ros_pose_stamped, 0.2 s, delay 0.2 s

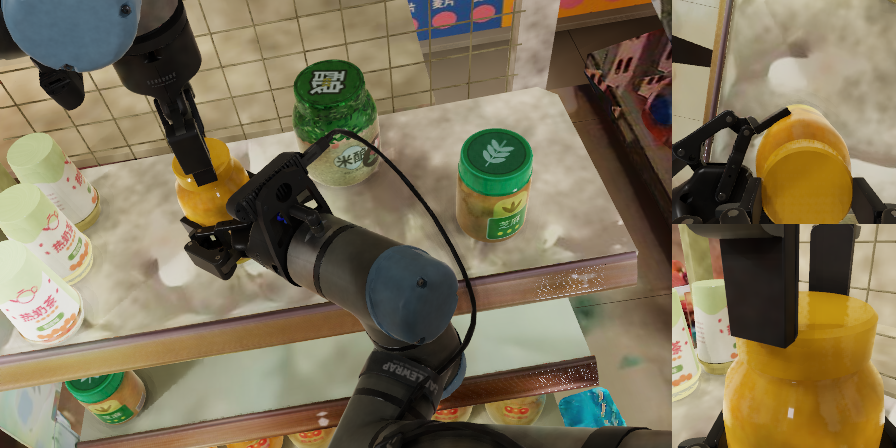R 489 175 346, 71 66 -25, 68 -73 1, 83. L 481 168 428, 0 0 -100, 98 22 0, 61. Camera -4 7 908, 61 5 -79, -9 -99 -13
right_pose: {position: {x: 0.4889, y: 0.1752, z: 0.3464}, orientation: {x: -0.735, y: -0.290, z: -0.572, w: 0.222}}
right_gripper: {position: 0.0826}
left_pose: {position: {x: 0.4813, y: 0.1681, z: 0.4277}, orientation: {x: 0.624, y: 0.781, z: -0.001, w: 0.001}}
left_gripper: {position: 0.0612}

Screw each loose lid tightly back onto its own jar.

right_pose: {position: {x: 0.4891, y: 0.1751, z: 0.3456}, orientation: {x: -0.735, y: -0.290, z: -0.572, w: 0.221}}
right_gripper: {position: 0.0596}
left_pose: {position: {x: 0.4822, y: 0.1684, z: 0.4288}, orientation: {x: 0.797, y: 0.603, z: -0.002, w: 0.001}}
left_gripper: {position: 0.0476}
